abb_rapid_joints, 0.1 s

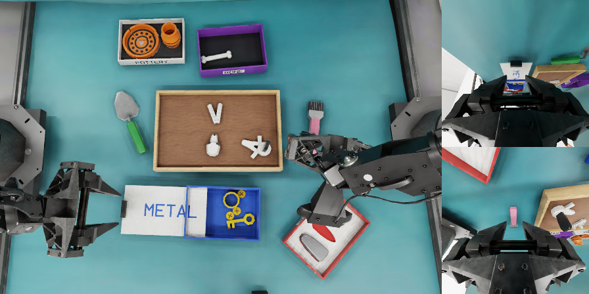R joints 16 4 43 -26 57 -46, 2 -203 51, 40 -5 -91, 16 99 1, 40. L joints -36 -17 58 34 28 120, -123 202 86, -4 -50 -87, 100 -6 -1, 47. Camera -128 -3 673, 20 0 -98, -2 -100 0
T_ROB_R: MoveAbsJ [16.0,3.6,42.6,-26.4,56.9,-46.4], vmax, fine, tool0;
T_ROB_R: g_MoveTo 39.9;
T_ROB_L: MoveAbsJ [-36.4,-16.8,57.5,34.5,27.6,119.6], vmax, fine, tool0;
T_ROB_L: g_MoveTo 47.4;

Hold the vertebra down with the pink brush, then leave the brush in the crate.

T_ROB_R: MoveAbsJ [15.5,4.5,42.9,-26.6,57.0,-46.7], vmax, fine, tool0;
T_ROB_R: g_MoveTo 40.1;
T_ROB_L: g_MoveTo 47.5;
